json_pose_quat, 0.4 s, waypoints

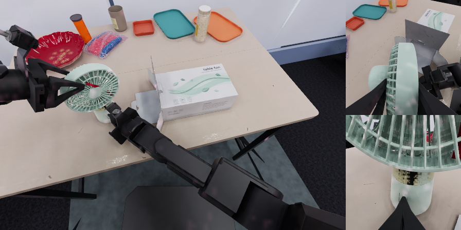R 466 235 43, 55 80 -24, 82 -57 0, 0. L 466 260 214, 59 -57 -58, -72 -69 -5, 40. Base. Camera 216 24 491, 50 1 -87, 0 -100 -1
{"right": {"position": [0.466, 0.235, 0.043], "rotation": [0.287, -0.697, -0.364, -0.547], "gripper": 0.000}, "left": {"position": [0.466, 0.260, 0.214], "rotation": [0.158, 0.813, -0.359, 0.430], "gripper": 0.040}, "base": [0.000, 0.000, 0.000]}

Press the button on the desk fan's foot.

{"right": {"position": [0.464, 0.234, 0.044], "rotation": [0.288, -0.695, -0.367, -0.547]}, "left": {"position": [0.463, 0.258, 0.208], "rotation": [0.162, 0.817, -0.359, 0.421], "gripper": 0.020}}
